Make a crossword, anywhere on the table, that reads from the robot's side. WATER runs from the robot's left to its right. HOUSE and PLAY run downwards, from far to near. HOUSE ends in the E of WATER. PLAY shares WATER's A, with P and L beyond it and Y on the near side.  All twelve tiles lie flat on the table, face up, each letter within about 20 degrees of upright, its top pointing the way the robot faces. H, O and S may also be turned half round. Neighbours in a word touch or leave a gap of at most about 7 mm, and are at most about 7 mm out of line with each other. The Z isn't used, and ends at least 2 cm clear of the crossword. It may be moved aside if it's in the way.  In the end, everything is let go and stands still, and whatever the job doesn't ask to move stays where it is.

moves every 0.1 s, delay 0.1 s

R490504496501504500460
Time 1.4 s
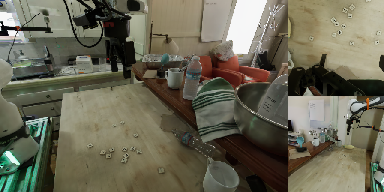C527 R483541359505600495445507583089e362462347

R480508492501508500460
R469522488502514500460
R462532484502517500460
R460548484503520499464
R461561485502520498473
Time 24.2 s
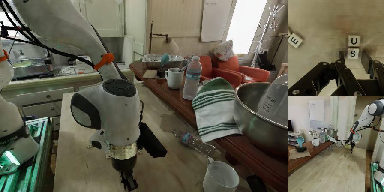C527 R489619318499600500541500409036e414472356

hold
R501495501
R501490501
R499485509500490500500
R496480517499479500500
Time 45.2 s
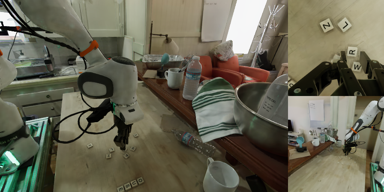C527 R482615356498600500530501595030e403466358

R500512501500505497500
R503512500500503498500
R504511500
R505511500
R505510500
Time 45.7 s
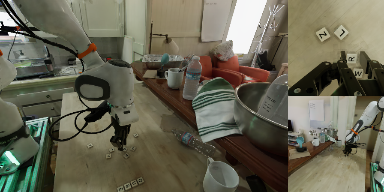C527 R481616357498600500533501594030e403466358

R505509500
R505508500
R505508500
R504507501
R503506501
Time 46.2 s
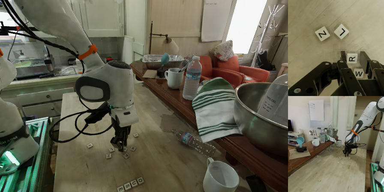C527 R482618356499600500534501594030e404467358

R502503501
R502501501
R502499500
R502498500
R502498499
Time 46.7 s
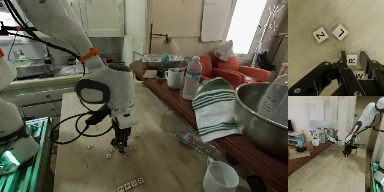C527 R482619357500600500535500594030e406467359

R501498499
hold
hold
hold
hold
R499499499500500500470
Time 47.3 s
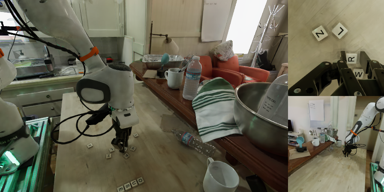C527 R482619357500600500535500594030e406467359

R499499499500500500470
R499499499500500500473
R499499499500500500482
R499499500500500500483
R499499500500500500483
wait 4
R499494500
R499489500
R500485496500488500490
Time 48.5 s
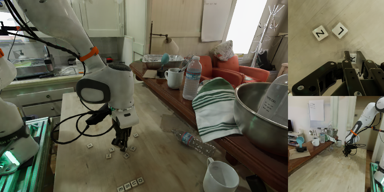C527 R482619357500600500535500594017e405467358

R500482491500477500490
R501482481500462500490
R502483472499453500490
R503485463499448500490
R504488458499446500490
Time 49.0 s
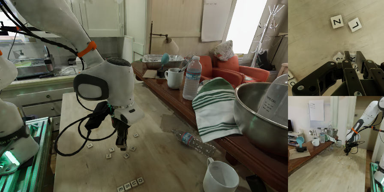C527 R483614352501600501498499600017e402466356

R505491455499445500490
R506493453498444500490
R506496454498443500490
R507498454498443501490
R507501454498443501490
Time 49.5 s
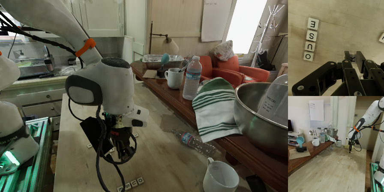C527 R484610334501600501429500570017e400465352

R509504453498443501490
R509508453499444501490
R510511453499444501490
R510514459499446501490
R511515464499447501490
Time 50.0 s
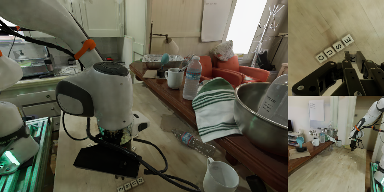C527 R485610318501600500401501514017e402466349

R510517475499453501490
R511518483500459501490
R510518491500473500490
R510518496500485500490
R509516498500493499490
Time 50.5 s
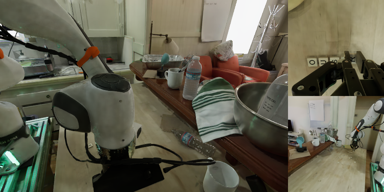C527 R486613310499600500407499463017e407469346

R509515499500496499490
R509513499
R509512498
R509511498
R509511498
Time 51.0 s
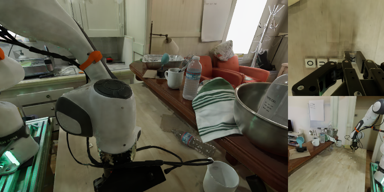C527 R486616310498600501409499459017e409470346

R508510498
R508509498
R508508498
R508507498
R509507498
